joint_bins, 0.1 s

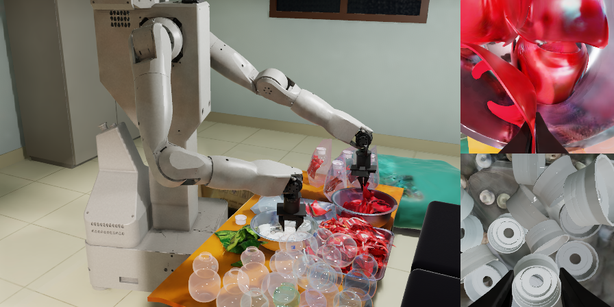R joints -16 -38 43 85 31 -21 69, 483 -197 72, -3 21 -98, 100 7 -1, 40. L joints 57 -1 -33 -6 -59 -6 57, 768 134 106, 7 -8 -99, -98 16 -8, 3. Torso joints -584. Base. Camera 525 -1786 935, -15 93 -34, 99 16 0

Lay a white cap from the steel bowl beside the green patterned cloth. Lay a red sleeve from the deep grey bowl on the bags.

128 128 128 128 128 128 128 92 128 128 128 128 128 128 128 0 128 128 128 128
